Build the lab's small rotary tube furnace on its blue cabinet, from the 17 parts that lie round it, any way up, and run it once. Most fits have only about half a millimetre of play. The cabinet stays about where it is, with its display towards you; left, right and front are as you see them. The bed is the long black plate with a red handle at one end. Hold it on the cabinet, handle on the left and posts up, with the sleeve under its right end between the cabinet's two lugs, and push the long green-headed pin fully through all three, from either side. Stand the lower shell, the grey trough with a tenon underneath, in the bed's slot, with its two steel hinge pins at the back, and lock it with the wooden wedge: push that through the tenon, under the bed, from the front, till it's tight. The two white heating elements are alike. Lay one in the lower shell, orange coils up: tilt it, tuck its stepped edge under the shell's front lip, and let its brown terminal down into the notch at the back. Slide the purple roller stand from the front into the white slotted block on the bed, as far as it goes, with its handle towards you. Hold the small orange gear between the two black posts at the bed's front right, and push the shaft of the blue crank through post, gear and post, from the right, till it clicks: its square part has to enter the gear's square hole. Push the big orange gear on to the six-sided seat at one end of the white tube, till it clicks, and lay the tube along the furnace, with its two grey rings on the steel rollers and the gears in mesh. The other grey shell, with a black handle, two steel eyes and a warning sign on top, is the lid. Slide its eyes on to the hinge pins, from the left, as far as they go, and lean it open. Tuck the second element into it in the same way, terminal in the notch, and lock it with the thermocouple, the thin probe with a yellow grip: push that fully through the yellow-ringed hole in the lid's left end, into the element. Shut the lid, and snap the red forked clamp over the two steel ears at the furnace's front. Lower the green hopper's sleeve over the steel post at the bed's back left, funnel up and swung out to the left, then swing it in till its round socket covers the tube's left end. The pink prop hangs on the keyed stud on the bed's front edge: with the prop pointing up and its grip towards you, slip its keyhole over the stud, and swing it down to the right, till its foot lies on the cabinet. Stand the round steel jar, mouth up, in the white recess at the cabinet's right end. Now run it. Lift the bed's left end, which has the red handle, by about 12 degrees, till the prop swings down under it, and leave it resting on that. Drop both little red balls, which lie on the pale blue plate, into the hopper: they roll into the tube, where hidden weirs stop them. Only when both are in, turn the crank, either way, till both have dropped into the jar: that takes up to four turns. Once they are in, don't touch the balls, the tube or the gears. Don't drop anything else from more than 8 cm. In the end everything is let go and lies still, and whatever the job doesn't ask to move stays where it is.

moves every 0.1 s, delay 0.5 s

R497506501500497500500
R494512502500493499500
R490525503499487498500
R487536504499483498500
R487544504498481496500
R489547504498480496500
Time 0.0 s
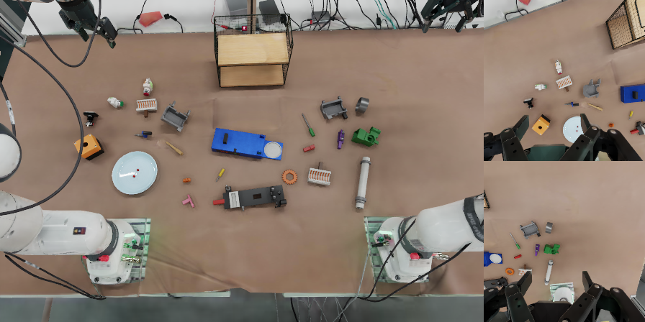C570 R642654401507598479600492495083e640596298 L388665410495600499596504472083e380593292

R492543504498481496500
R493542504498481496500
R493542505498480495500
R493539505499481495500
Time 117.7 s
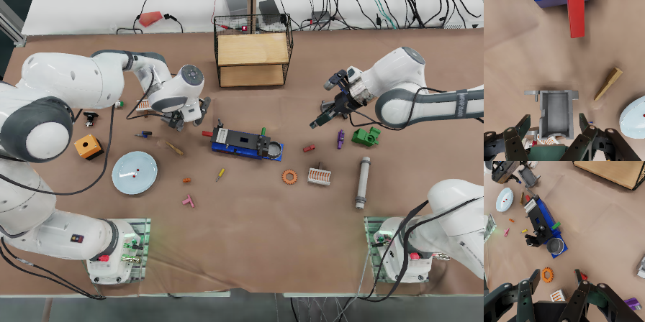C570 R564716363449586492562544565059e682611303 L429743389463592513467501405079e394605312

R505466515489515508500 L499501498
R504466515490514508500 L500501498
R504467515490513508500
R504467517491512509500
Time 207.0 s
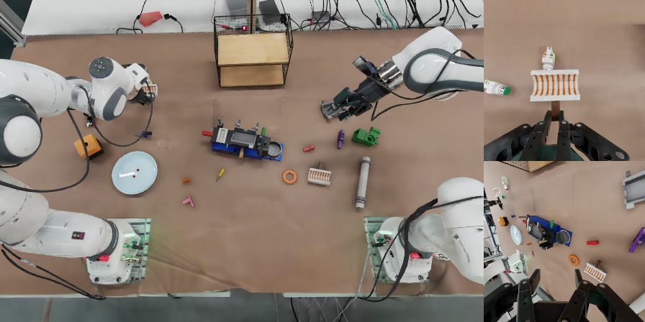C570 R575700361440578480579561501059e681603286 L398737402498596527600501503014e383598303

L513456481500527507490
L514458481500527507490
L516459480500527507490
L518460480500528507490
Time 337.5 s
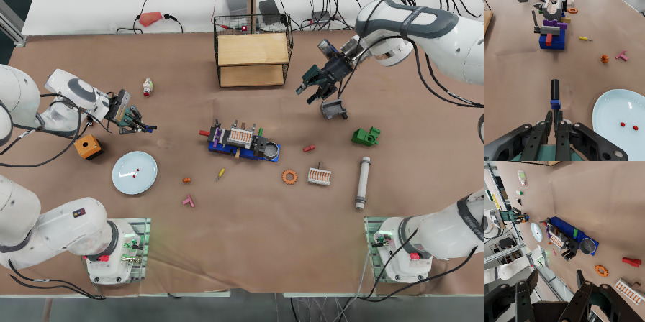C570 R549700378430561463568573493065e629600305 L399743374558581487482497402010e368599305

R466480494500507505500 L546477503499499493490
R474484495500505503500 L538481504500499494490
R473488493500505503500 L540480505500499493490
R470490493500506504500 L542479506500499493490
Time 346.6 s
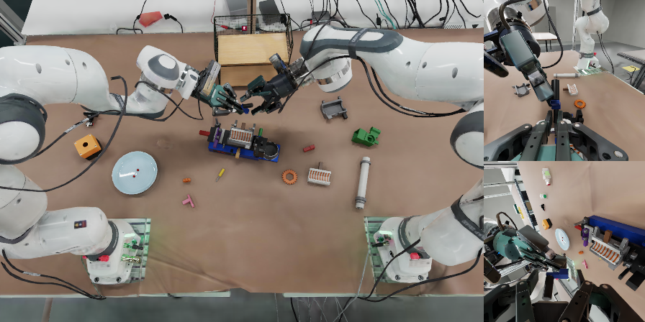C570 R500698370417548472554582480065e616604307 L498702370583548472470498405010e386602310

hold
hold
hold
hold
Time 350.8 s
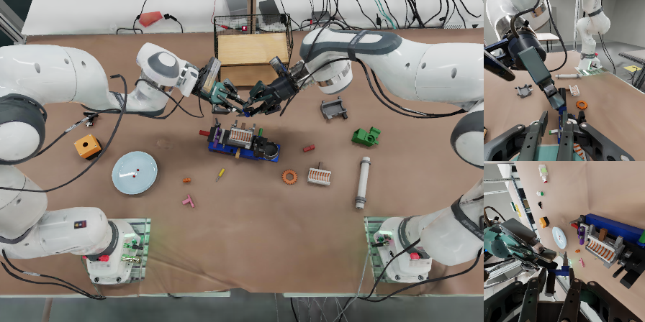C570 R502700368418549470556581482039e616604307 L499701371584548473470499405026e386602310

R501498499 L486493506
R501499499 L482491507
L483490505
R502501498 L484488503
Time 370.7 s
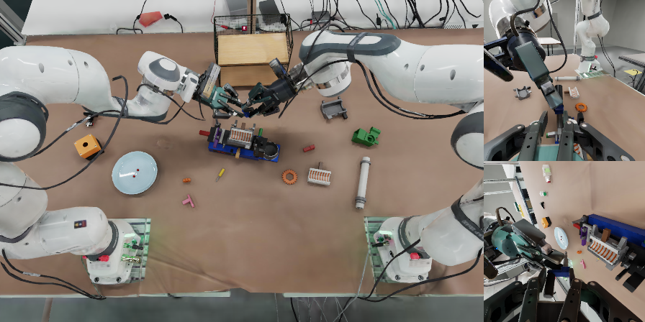C570 R501701367417548472554583483039e616604307 L500703369586544473471499404027e385603311

R500495499 L498505498
R501497498 L499505498
R501498497 L499504499
R502498497 L499503501
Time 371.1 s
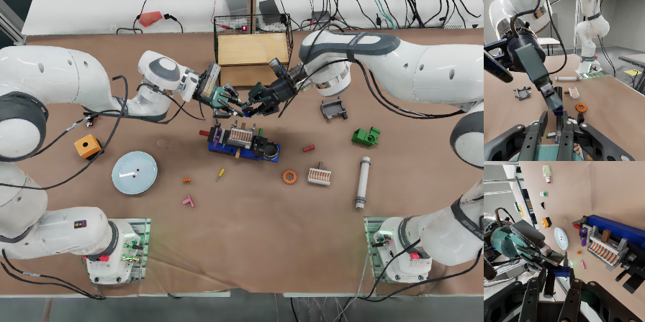C570 R500701367417548472553583484039e616605307 L500703369586543473471498404027e385603311

R502498498 L500502501
R502499498 L500501502
R502499498 L500501502
R502499498 L500501502
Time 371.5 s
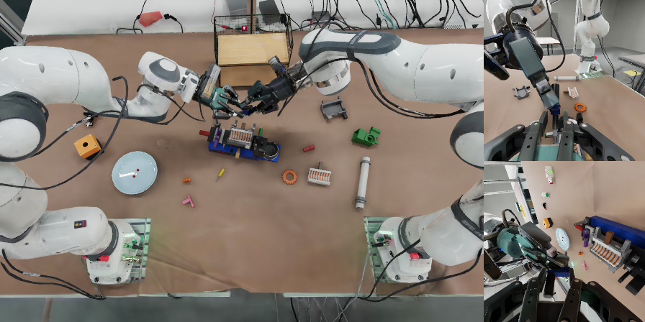C570 R500700368417548472553583484039e616605307 L500703368586544473471497404027e385603311

R502500499 L500501502
R502501499 L500501502
R502501499
R502502499
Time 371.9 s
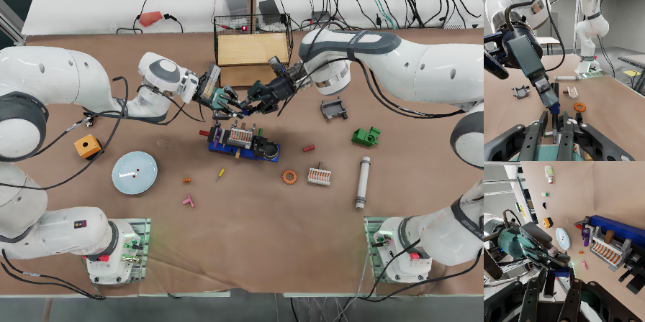C570 R499699368416547472553583483039e616605307 L500704368586544473471497404027e385603311

R502502499
R502501499
R502501499
hold
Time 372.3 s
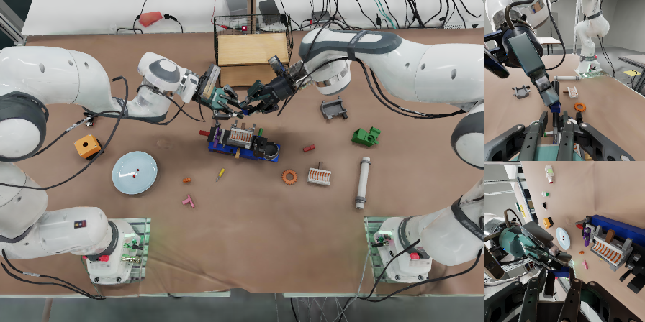C570 R499699368416547472553583483039e616604307 L499704368586544473471497404027e385603312

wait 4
L492495503
L483491506
L471485508503502501500
L460480508505504503500
L451483497509509507500
L447489487512512510500
L459493482510510509500
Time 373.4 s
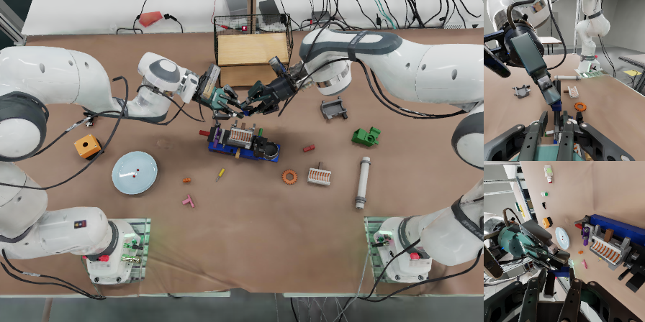C570 R500699367417548472553583483039e616604306 L499704369586544473472497404027e385603311

R506499496503499501490 L461504472511511511500
R511498492505498503490 L461514464512513512500
R512498492506498503490 L466514467510511510500
R521498486509497506490 L464518466510512512540
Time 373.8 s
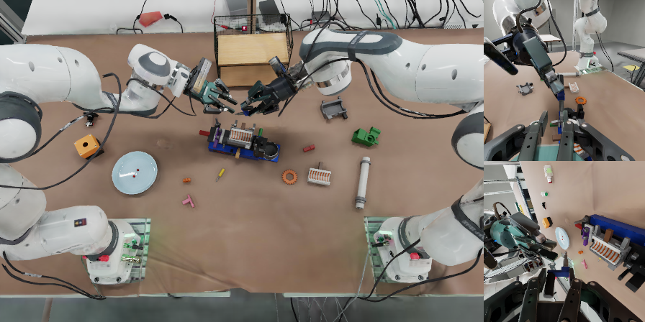C570 R500699367417548472553583483039e616604306 L490702373583548473468502405027e383601309

R528498480512496508490 L461521465511513513540
R523497483510497508490 L467517472509511511540
R526499480511498509490 L468517473509511511530
R528500478513498510490 L469518474510511512519
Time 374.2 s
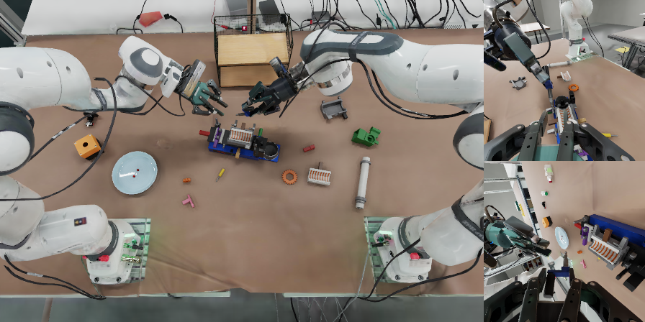C570 R501699366417548472553583486039e617603306 L482703369576558470458508410027e384598302

R530502476514498510490 L470519474510511512506
R533506475515498510490 L470520472510512513500
R535508475515498511490 L470520471510513513500
R533509477515498511490 L470520472510513513500
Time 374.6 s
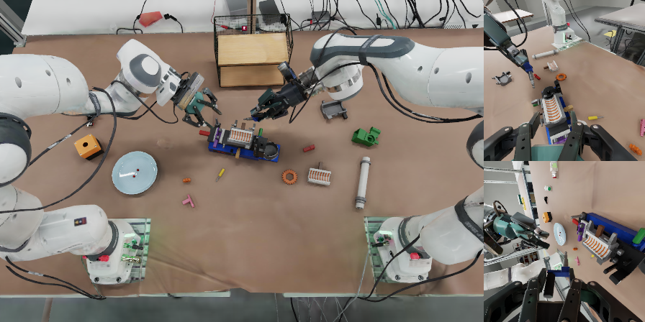C570 R509701361417547471550586497039e620600302 L475708362566567467447511416058e385595297

R532512478516498511490 L470520472509513513500
R531516480517499510490 L469521472509513513500
R528517481516499510490 L469520473509513512500
R525521482517499510490 L469521473508514512500
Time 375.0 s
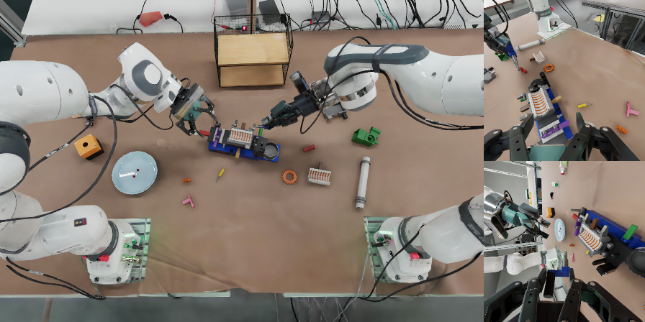C570 R518704354415545473544589511039e624597296 L469714357556576466437512423070e386594293

R523523484517499510490 L468521473508514513500
R521525487517499510490 L469520474508514513500
R516530490517499510490 L468521474507514513500
R511536493517500510490 L467521473507515513500
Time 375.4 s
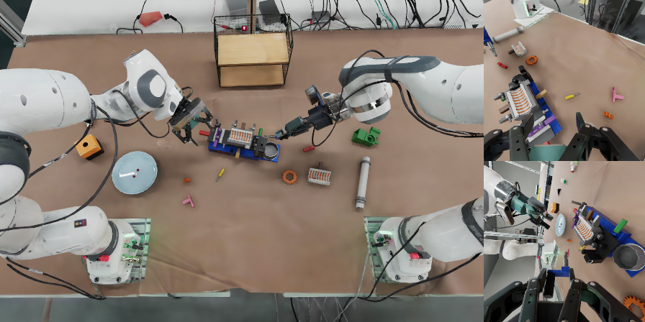C570 R529710346413542475535590527039e627595293 L463720351543583465427510432070e388593290

R506539496516500510490 L468520474506514512500
R496540501514500509490 L466523472506515513500
R487538506513500508490 L463526470507517515500
R485529510509501506490 L469520475506513512500
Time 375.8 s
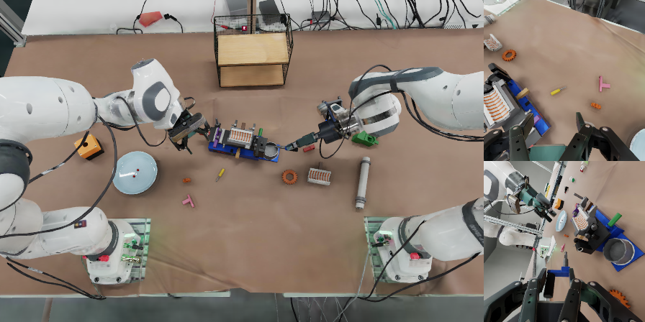C570 R538718338411539477527586543039e628595293 L458726345530589466417506444070e389593288

R480520514506502505490 L471521476505513512500
R478512515504502504490 L472520478504512511500
R476508515504502503490 L473521479504512511500
R479506512503502502490 L479517483503508508500
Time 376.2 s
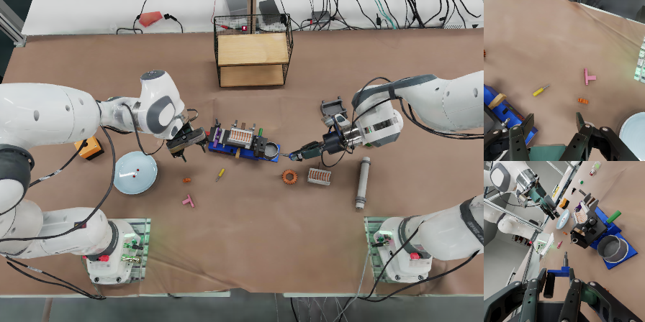C570 R541727334409536480519580557039e627597298 L452733338515593466409499458070e390593287

R483507510503502502490 L483517485502507507500
R487508509502503501490 L485517488501506506500
R489509509502503501490 L487517489500505506500
R489510509502503501490 L489516490500504505500
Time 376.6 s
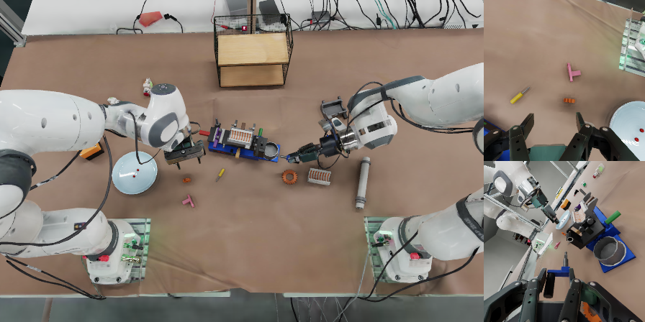C570 R539731334408533481516578561039e625601305 L446739332501595469404492472070e391593287

R489510509502503501490 L491515490500503504500
R491510507 L491514491
R494509505 L491514492
R497506504 L490513493
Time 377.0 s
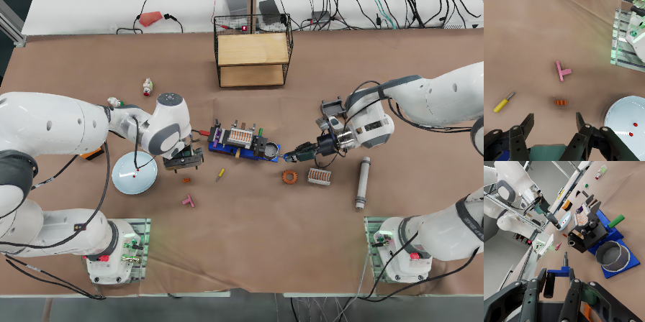C570 R537731335407533481514577562039e624601305 L442743329493596472403487480070e391593288

R499502502 L489512494
R500499501 L489509495
R501497500 L489507495
R501496499 L490505496
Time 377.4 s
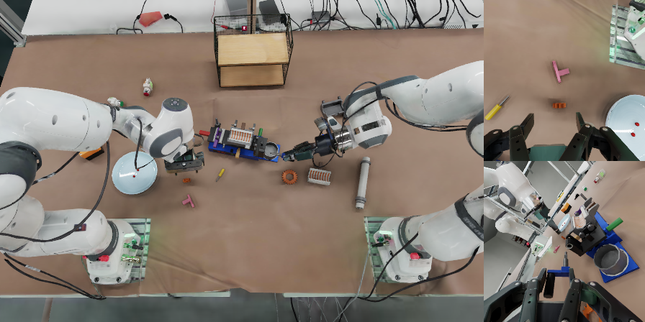C570 R535732337407532483515577563039e623602307 L442746327490595472403485483070e391594292

R501496499 L490504496
R501496499 L490503496
R501496499 L490503496
R502497499 L491503497
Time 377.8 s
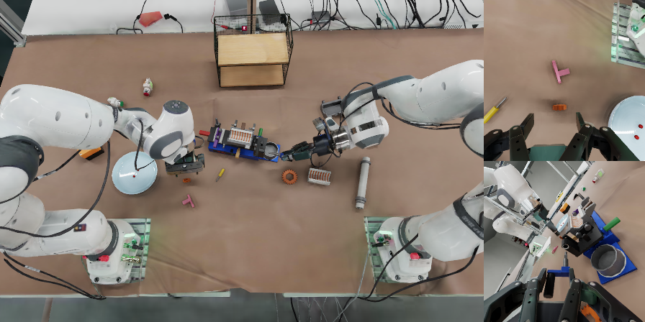C570 R534734337407532484515577563039e622604309 L442748327490595472403485484070e391595294

R502497499 L493502498
R502497499 L496500499
R502497499 L498499500
R502497499 L499498501
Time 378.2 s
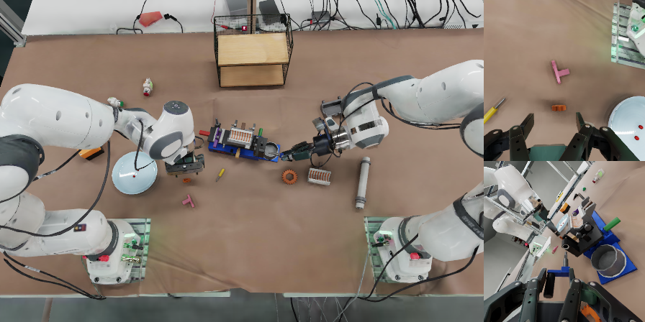C570 R534734337407532484515577563039e622604309 L441749326489595472403484483070e391595294

R502498498 L499498501
R502499498 L499498501
R502499498 L499498501
L499498501
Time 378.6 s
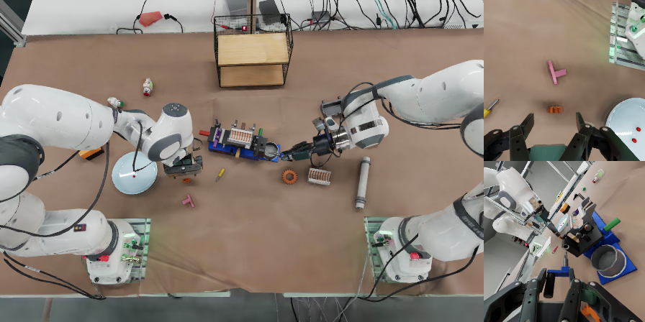C570 R534734338407532484515576563039e623604309 L440750325488595472403483483070e391595294

L499498501
L499498501
hold
hold
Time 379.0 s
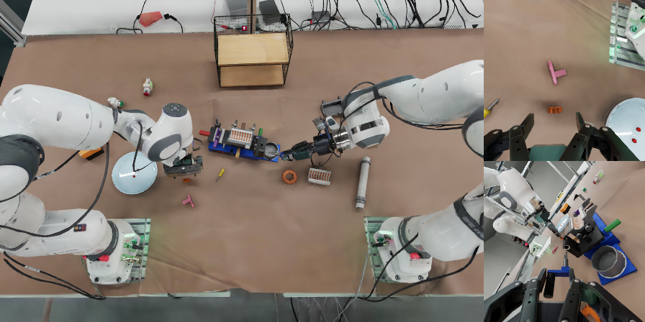C570 R534733337407532484515576563039e623603308 L440750325488595472403483483070e391595294

hold
hold
hold
hold
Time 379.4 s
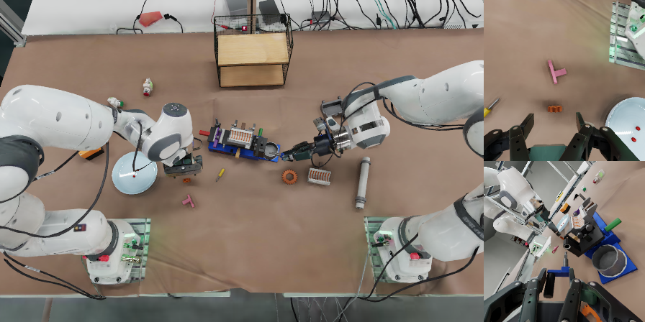C570 R535733337407532484515576563039e623603307 L440749326488595472403483483070e391595294

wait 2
L501506499
L501511498501500500500
L501516497
L502521496
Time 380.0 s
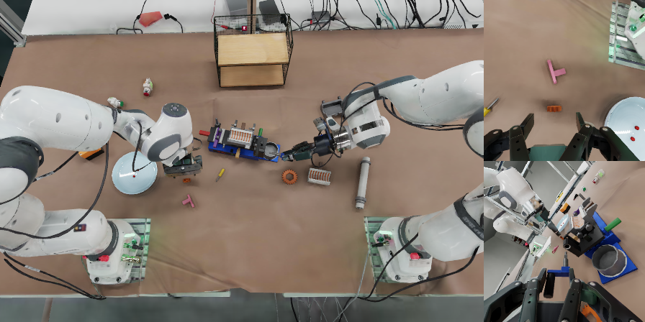C570 R535733337407532484515576563039e623603307 L439749326488595473403483483070e391595293

L503524495
L504525494
L505523494498499498500
L505521495498499498500
L505519495
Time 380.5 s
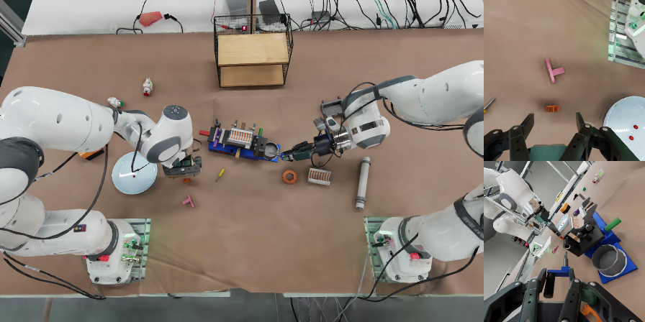C570 R535733337407532484516576563039e623603307 L438750326486596475403482483070e391595294

L505517496
L505516496
L504516496
L504515496
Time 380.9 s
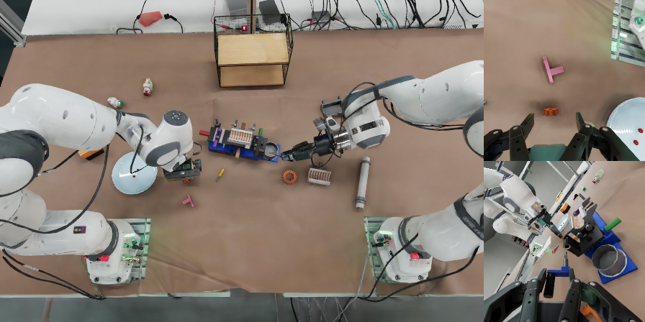C570 R535733337407532484516576563039e623603307 L437755325486596476403482483070e391596297

L504514497
L505512497
L505511498
L505509498
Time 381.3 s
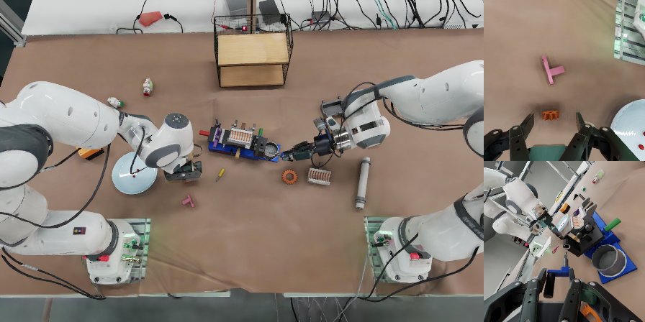C570 R535733337407532484516576563039e623603307 L437757324486596476403482484070e392598300

L505509498
L505509498
L505508498
L504506499
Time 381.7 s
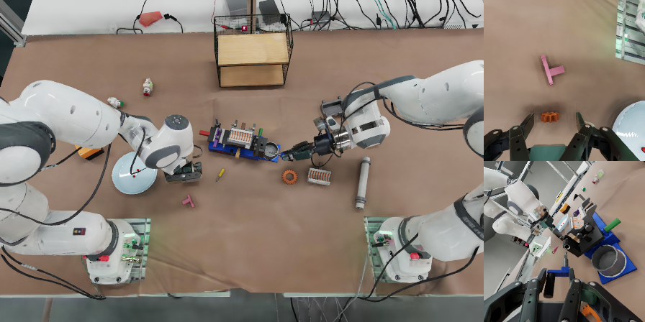C570 R535733337407532484516576563039e623603307 L437759323486596476403482484070e392598302

L503504500
L503501502
L503498504
L502499502
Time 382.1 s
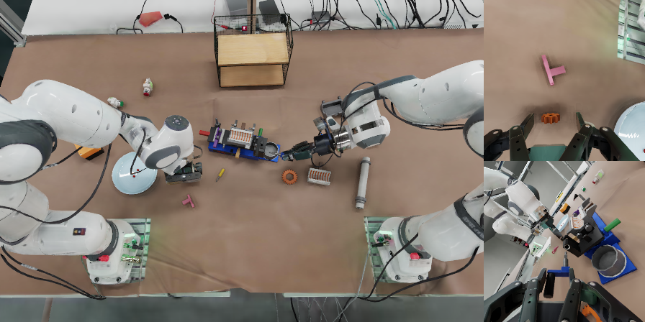C570 R535733337407532484516576563039e623603307 L437760323487596475403482483070e392599303

L500499501
hold
hold
hold
